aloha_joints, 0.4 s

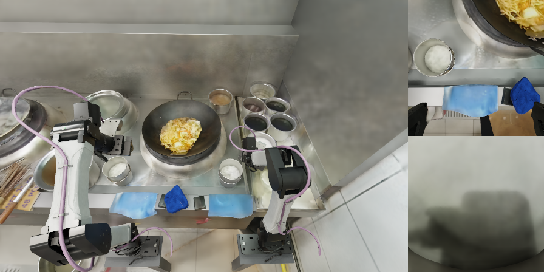R joints 5 108 49 -1 23 32, 403 -294 81, 50 -35 -79, -56 -83 1, 87. L joints 12 74 90 -79 7 12, 276 299 366, 46 -2 -89, -3 -100 1, 90. Camera -128 -9 917, 64 -2 -77, -2 -100 1
[0.210, 1.299, 1.573, -1.377, 0.116, 0.213, 1.00, 0.081, 1.880, 0.862, -0.010, 0.402, 0.559, 0.97]

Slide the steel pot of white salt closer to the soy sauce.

[0.210, 1.299, 1.573, -1.377, 0.116, 0.213, 1.00, 0.081, 1.873, 0.861, 0.010, 0.417, 0.563, 0.96]
